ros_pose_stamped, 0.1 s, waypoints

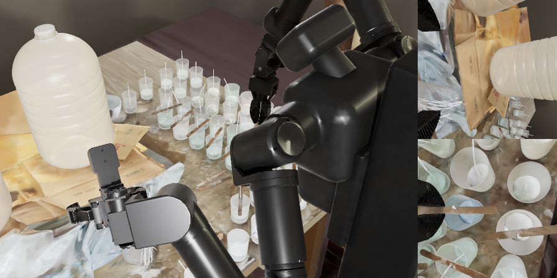R 407 -250 97, -4 15 -99, -97 -23 1, 9. L 263 447 316, 76 -30 -57, -36 -93 0, 105. Camera -464 849 1114, 56 -55 -62, -71 -71 0
right_pose: {position: {x: 0.4072, y: -0.2504, z: 0.0970}, orientation: {x: -0.782, y: 0.619, z: 0.065, w: 0.046}}
right_gripper: {position: 0.0092}
left_pose: {position: {x: 0.2630, y: 0.4471, z: 0.3165}, orientation: {x: 0.871, y: -0.165, z: 0.454, w: 0.085}}
left_gripper: {position: 0.1052}

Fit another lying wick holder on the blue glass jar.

right_pose: {position: {x: 0.3997, y: -0.2482, z: 0.0914}, orientation: {x: -0.801, y: 0.595, z: 0.048, w: 0.035}}
right_gripper: {position: 0.0066}
